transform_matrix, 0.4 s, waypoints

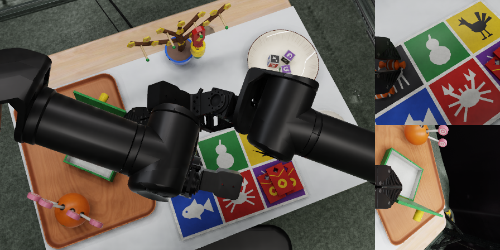R 354 165 135, 2 79 -62, 100 -2 0, 0. L 292 34 31, 33 -9 -94, -91 24 -34, 17. Camera 150 39 877, 26 0 -96, -1 -100 0
right matrix: 0.010 1.000 0.015 0.354 0.617 -0.018 0.787 0.165 0.787 0.001 -0.617 0.135; gripper: 0.000
left matrix: -0.262 -0.908 0.328 0.292 -0.965 0.245 -0.093 0.034 0.004 -0.341 -0.940 0.031; gripper: 0.017

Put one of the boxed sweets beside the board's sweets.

right matrix: 0.011 1.000 0.015 0.354 0.616 -0.019 0.787 0.165 0.787 0.000 -0.616 0.135
left matrix: -0.259 -0.907 0.332 0.296 -0.966 0.241 -0.094 0.033 0.005 -0.345 -0.938 0.026; gripper: 0.000
